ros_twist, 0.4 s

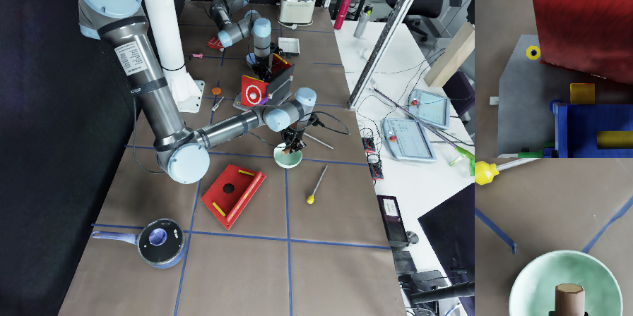R 600 -416 100, -1 -1 -100, 66 -75 0, 26. L 466 16 131, 9 5 -99, 80 -60 4, 9. Camera 404 -1125 1024, -3 57 -82, 100 7 1

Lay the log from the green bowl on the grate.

right_twist: {linear: {x: 0.000, y: -0.001, z: 0.001}, angular: {x: 0.00, y: 0.00, z: 0.00}}
right_gripper: {position: 0.000}
left_twist: {linear: {x: 0.000, y: 0.000, z: 0.000}, angular: {x: 0.00, y: 0.00, z: 0.00}}
left_gripper: {position: 0.030}
